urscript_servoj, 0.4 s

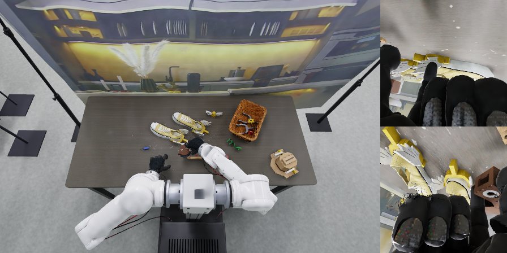R joints -90 -63 49 -120 -84 -3 39, 330 16 121, -17 34 -93, -92 -39 2, 24, tips 4 -139 202, 5 -168 194, 2 -128 109, 15 -127 98, 24 -125 89. L joints 135 -42 -68 -123 50 24 19, 261 166 82, 19 -68 -71, 95 31 -4, 39, tips -21 135 194, -12 179 190, -18 123 105, -6 123 92, 0 126 80. Camera -151 42 1347, 47 -2 -88, 0 -100 2
servoj([-1.5730, -1.1048, 0.8482, -2.0944, -1.4728, -0.0544, 0.6892]) # right
rq_move(187) # right
set_thumb([0.004, -0.139, 0.202]) # right
set_index([0.005, -0.168, 0.194]) # right
set_middle([0.002, -0.128, 0.109]) # right
set_ring([0.015, -0.127, 0.098]) # right
set_little([0.024, -0.125, 0.089]) # right
servoj([2.3559, -0.7257, -1.1951, -2.1381, 0.8676, 0.4173, 0.3319]) # left
rq_move(143) # left
set_thumb([-0.021, 0.135, 0.194]) # left
set_index([-0.012, 0.179, 0.190]) # left
set_middle([-0.018, 0.123, 0.105]) # left
set_ring([-0.006, 0.123, 0.092]) # left
set_little([0.000, 0.126, 0.080]) # left

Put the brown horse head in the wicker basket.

servoj([-1.5518, -1.0136, 0.9683, -2.1263, -1.3570, -0.1211, 0.6969]) # right
rq_move(255) # right
servoj([2.2088, -0.7318, -1.0910, -2.2694, 0.9737, 0.5412, 0.0418]) # left
rq_move(135) # left
set_index([-0.011, 0.178, 0.190]) # left
